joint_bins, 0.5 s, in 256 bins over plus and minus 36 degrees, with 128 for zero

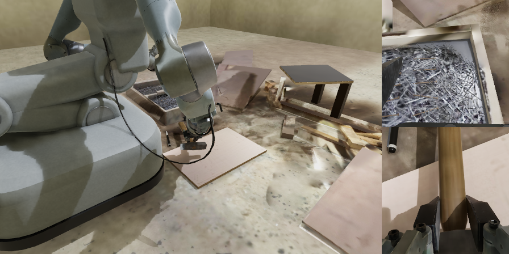R joints -82 37 -8 101 4 -11 -20, 207 -151 76, 25 52 -82, 93 -37 5, 25. L joints 92 -70 -26 -115 -17 29 -5, 415 226 226, 79 -9 -61, -14 -99 -3, 101. Camera -360 -881 685, 53 69 -50, 79 -61 0

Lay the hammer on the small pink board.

99 138 152 120 153 135 179 0 128 128 128 128 128 128 128 255
